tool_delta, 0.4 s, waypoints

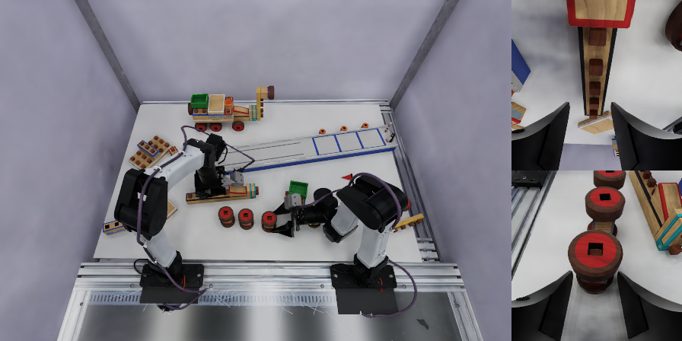R 43 923 345, -98 19 0, -1 -1 100, 55. L -206 900 455, 0 100 1, 12 1 -99, 51. Camera 960, -2 86 51, 100 2 0

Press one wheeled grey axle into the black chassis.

R501501501500501499501 L488504529498500501499
